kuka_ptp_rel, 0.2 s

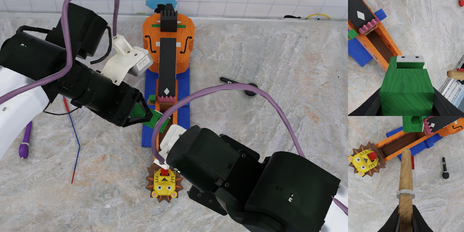R joints 59 83 91 -71 23 -10, 223 -61 264, 56 14 -82, 76 -48 44, 11. L joints -25 102 103 -70 31 5, 325 60 238, 8 -61 -79, -60 -66 45, 42. Camera 1 8 841, 47 -2 -88, 1 -100 2

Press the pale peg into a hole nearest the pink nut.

R: PTP_REL {A1 -1.73, A2 1.65, A3 -0.02, A4 1.39, A5 0.03, A6 0.12}
R: GRIP(0.0)
L: PTP_REL {A1 -0.07, A2 0.31, A3 0.15, A4 -0.21, A5 -0.44, A6 -0.25}
L: GRIP(0.0)
